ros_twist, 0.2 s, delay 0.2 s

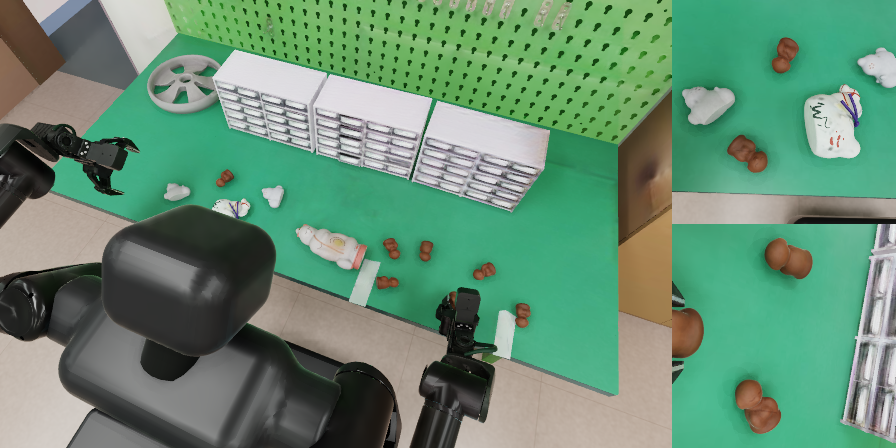R 413 -379 47, 80 9 -60, 18 -98 9, 35. L 349 514 229, 35 -20 -91, -94 -9 -34, 107. Camera -16 -218 1040, 46 20 -87, 39 -92 0

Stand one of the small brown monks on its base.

right_twist: {linear: {x: -0.007, y: -0.032, z: 0.022}, angular: {x: -1.19, y: 0.47, z: 0.54}}
right_gripper: {position: 0.000}
left_twist: {linear: {x: 0.000, y: 0.000, z: 0.000}, angular: {x: 0.00, y: 0.00, z: 0.00}}
left_gripper: {position: 0.107}
